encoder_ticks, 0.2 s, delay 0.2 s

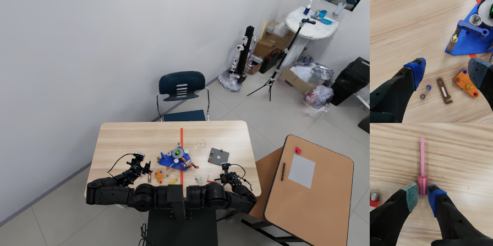R joints -5 55 -32 78 55 -1 -35, 208 -295 13, 27 4 -96, 14 -99 0, 10. L joints 32 -99 16 120 -82 14 -8, 269 219 205, 72 -27 -64, -35 -94 0, 50. Camera -172 -30 1359, 53 0 -85, -1 -100 -1
1992,2673,1687,2935,2679,2034,1647,10,2417,924,2226,3415,1117,2206,1951,50

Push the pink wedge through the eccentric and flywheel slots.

1988,2770,1710,3144,2699,1992,1532,0,2417,924,2226,3415,1117,2206,1951,51
